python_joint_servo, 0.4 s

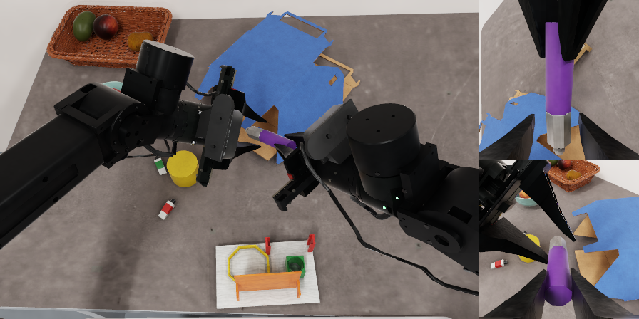R joints 46 67 58 -19 2 1, 282 -40 258, 63 59 -50, 68 -73 -1, 19. L joints -32 91 78 -32 31 80, 323 4 229, 24 -76 -61, -73 27 -62, 36. Camera -1 1 710, 50 5 -87, 0 -100 -5
right.servo_j([0.794, 1.174, 1.007, -0.336, 0.035, 0.011])
right.gripper.move(0.019)
left.servo_j([-0.557, 1.583, 1.364, -0.552, 0.544, 1.398])
left.gripper.move(0.036)

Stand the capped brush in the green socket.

right.servo_j([0.819, 1.103, 1.073, -0.576, 0.040, 0.094])
right.gripper.move(0.005)
left.servo_j([-0.476, 1.548, 1.425, -0.782, 0.515, 1.529])
